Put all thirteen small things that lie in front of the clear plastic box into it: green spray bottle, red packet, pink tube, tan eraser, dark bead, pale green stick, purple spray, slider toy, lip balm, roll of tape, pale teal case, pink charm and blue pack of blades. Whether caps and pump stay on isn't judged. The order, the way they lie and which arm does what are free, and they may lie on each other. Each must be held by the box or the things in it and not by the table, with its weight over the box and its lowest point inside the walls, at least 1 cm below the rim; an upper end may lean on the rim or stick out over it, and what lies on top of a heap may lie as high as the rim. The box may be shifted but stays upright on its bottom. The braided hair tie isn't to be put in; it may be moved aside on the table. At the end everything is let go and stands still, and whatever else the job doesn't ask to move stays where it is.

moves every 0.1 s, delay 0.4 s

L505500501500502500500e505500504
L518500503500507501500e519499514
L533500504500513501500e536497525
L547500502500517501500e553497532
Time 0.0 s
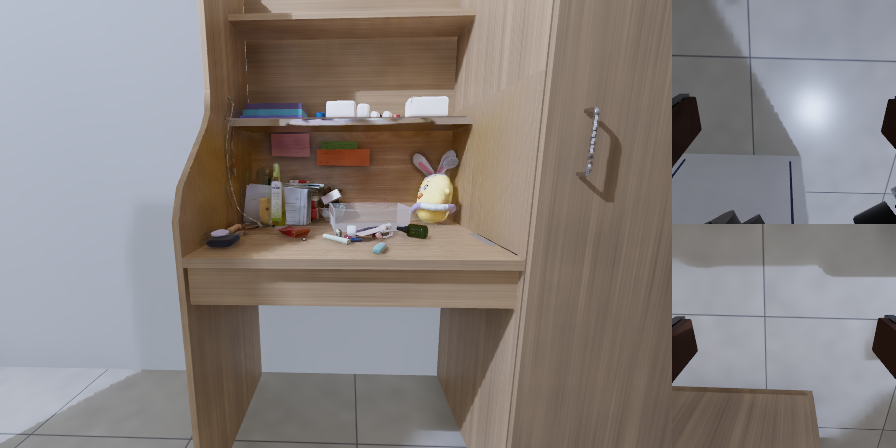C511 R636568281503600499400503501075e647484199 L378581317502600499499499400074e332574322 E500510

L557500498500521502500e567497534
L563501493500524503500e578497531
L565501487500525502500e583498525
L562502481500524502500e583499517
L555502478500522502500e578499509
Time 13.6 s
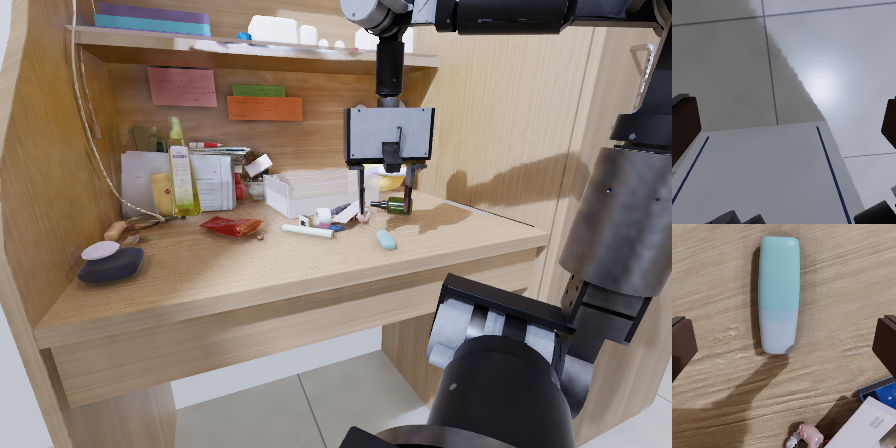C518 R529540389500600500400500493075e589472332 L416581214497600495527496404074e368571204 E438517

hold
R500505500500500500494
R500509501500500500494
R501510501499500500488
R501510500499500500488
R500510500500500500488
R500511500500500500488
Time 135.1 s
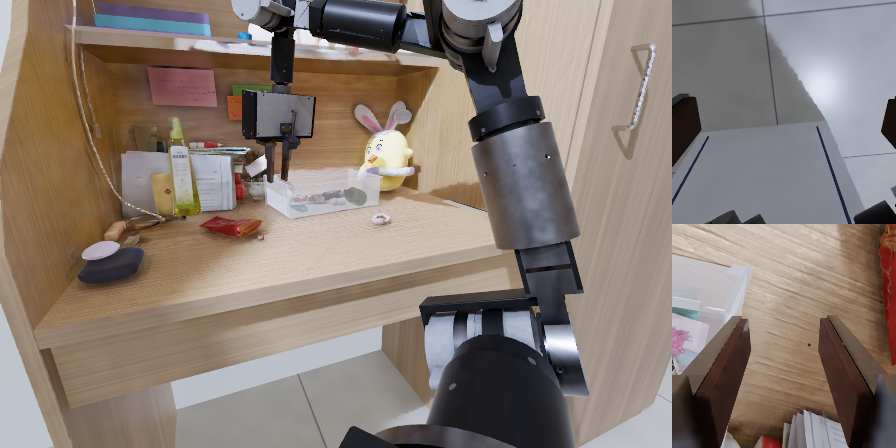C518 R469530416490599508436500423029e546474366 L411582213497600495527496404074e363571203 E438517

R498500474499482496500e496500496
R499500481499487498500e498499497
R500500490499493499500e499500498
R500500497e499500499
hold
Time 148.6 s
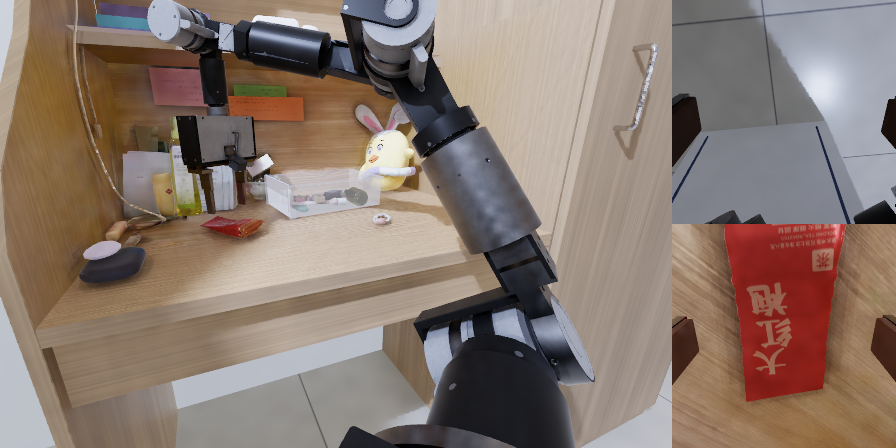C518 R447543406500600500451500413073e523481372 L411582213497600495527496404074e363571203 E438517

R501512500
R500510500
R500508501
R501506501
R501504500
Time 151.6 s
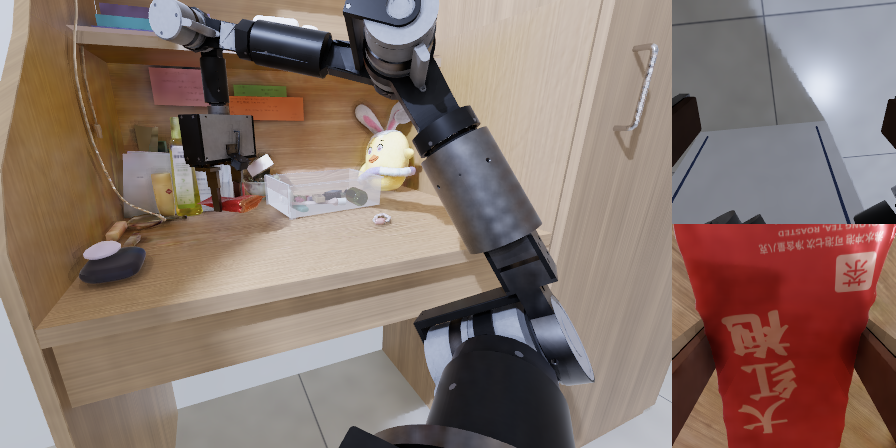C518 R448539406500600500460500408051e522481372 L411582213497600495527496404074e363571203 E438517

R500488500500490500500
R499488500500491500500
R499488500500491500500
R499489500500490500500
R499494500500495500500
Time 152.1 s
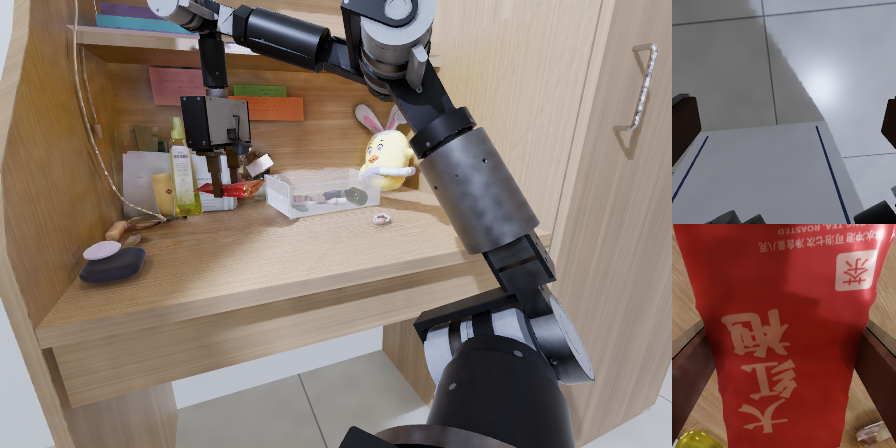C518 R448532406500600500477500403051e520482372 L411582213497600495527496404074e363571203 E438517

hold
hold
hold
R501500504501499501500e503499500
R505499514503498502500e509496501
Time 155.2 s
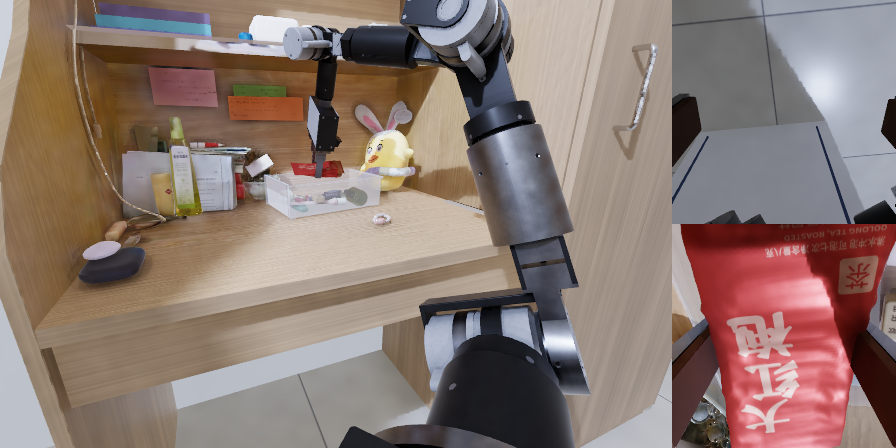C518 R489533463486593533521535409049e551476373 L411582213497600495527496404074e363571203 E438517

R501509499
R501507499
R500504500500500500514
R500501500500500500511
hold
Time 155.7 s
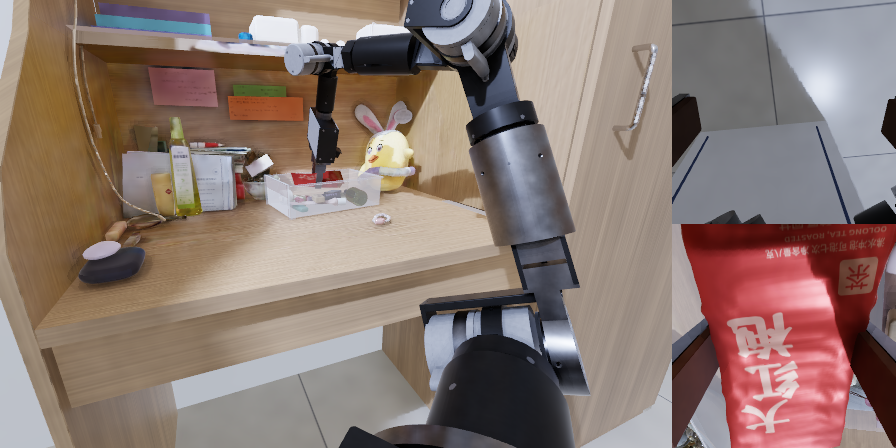C518 R489540463486593533521535409049e552476373 L411582213497600495527496404074e363571203 E438517

hold
hold
hold
R500495500
R500489500
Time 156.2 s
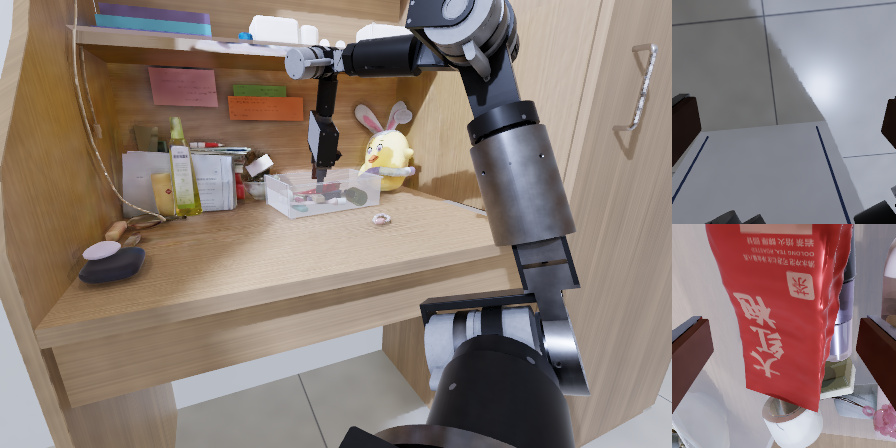C518 R489541463486593533521535409061e552475373 L411582213497600495527496404074e363571203 E438517

R500488501
R500489500
R499488500
R499488500
R499489500500500500506
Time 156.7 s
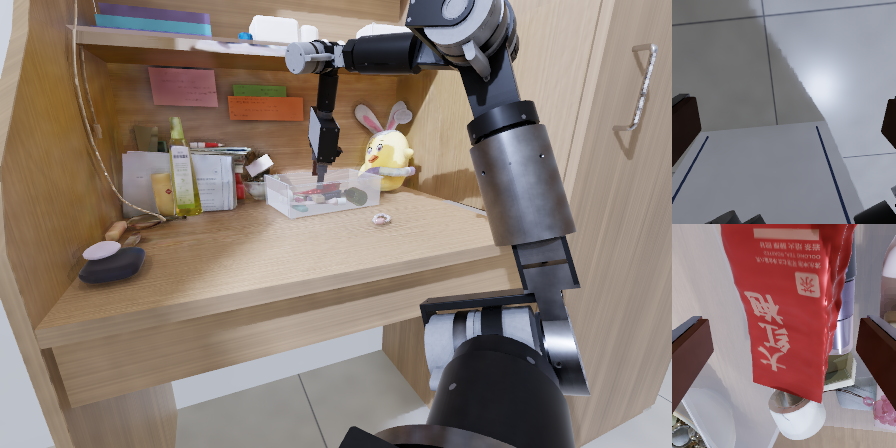C518 R490537463486593533520535409061e552476373 L411582213497600495527496404074e363571203 E438517

R499488500500500500506
R499488500501499500510
R499489500501499500508
R500494500
hold
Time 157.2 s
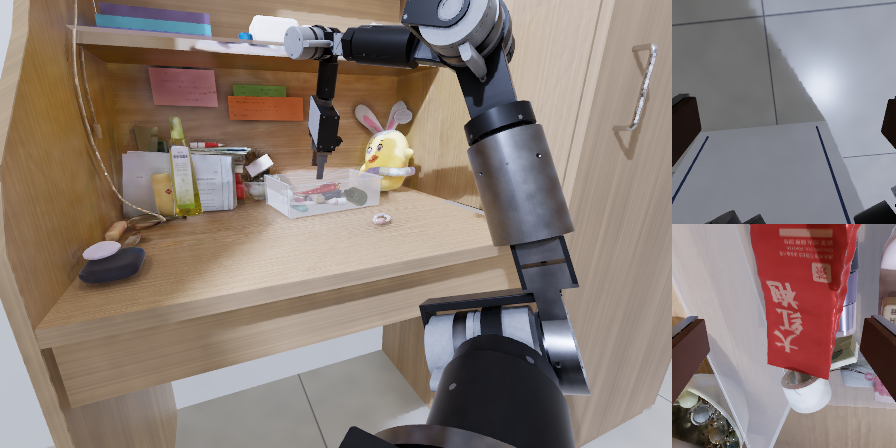C518 R490530463486593533520535409066e551476373 L411582213497600495527496404074e363571203 E438517

hold
hold
R502496483498500500500e505497493
R509489440493500499500e522489471
R522483398489499498500e540484449
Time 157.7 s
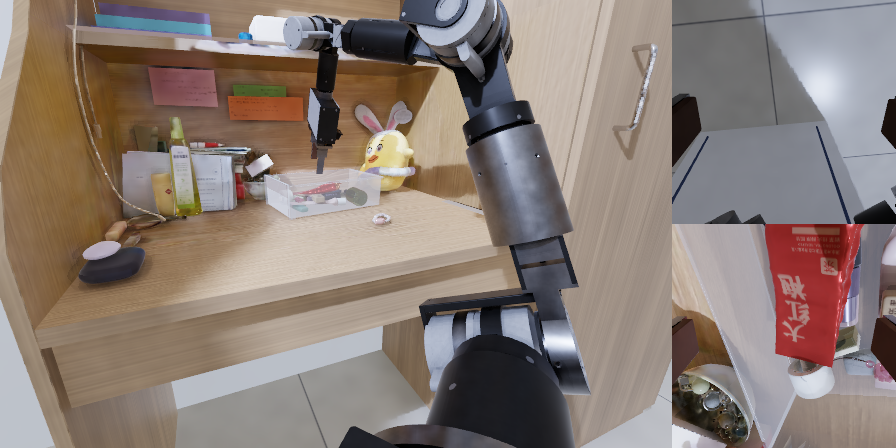C518 R489528463486593533521536409073e553475369 L411582213497600495527496404074e363571203 E438517

R537483382490499496500e552487437
R543488396493500495500e550494440
R531494434497501496500e533499460
R512498476e513501485
R502499497
hold
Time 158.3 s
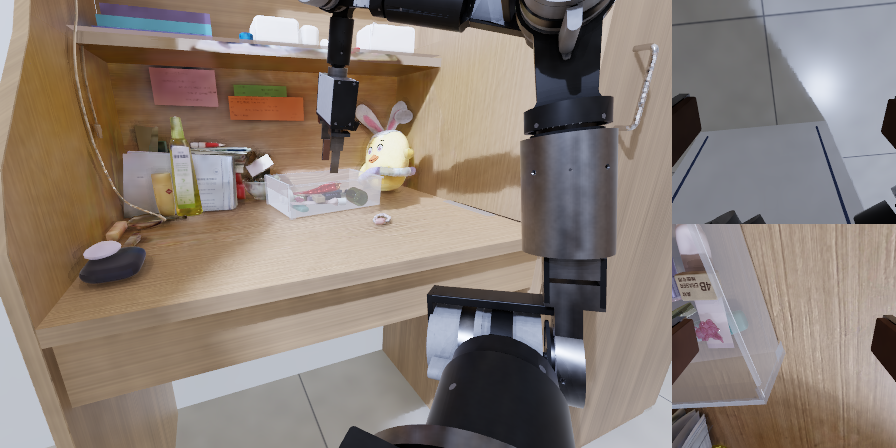C518 R503522413492598516523518404073e567470351 L411582213497600495527496404074e363571203 E438517

hold
hold
hold
hold
hold
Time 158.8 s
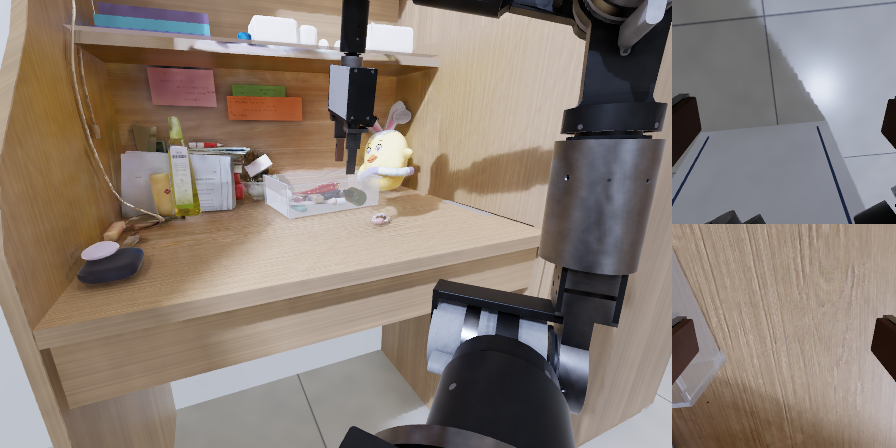C518 R506521407494598516523517404074e573470343 L411582213497600495527496404074e363571203 E438517

hold
hold
hold
hold
hold
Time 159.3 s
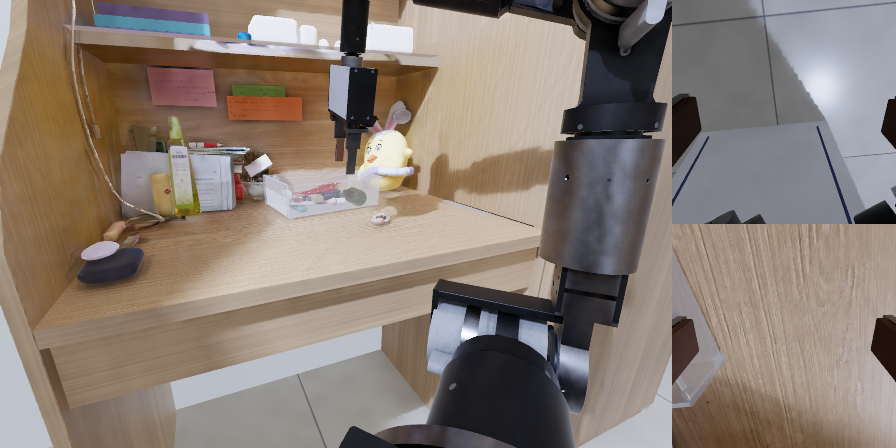C518 R506521407494598516523517404074e573470343 L411582213497600495527496404074e363571203 E438517

hold
hold
hold
hold
hold
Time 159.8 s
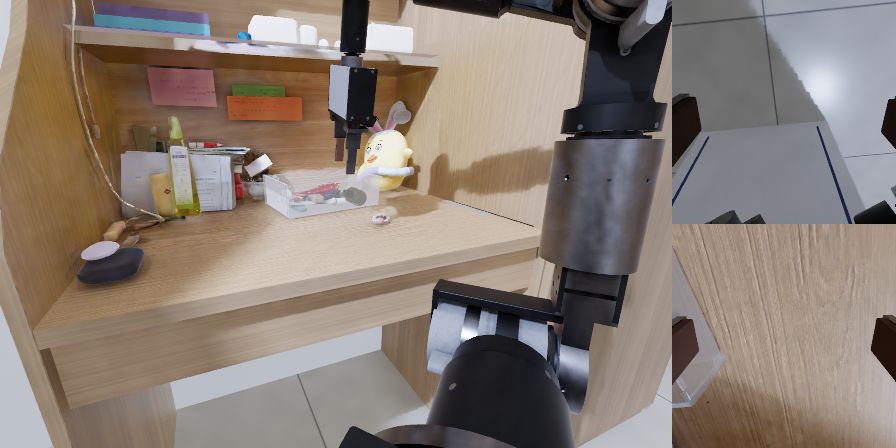C518 R506521407494598516522517404074e573470343 L411582213497600495527496404074e363571203 E438517

done
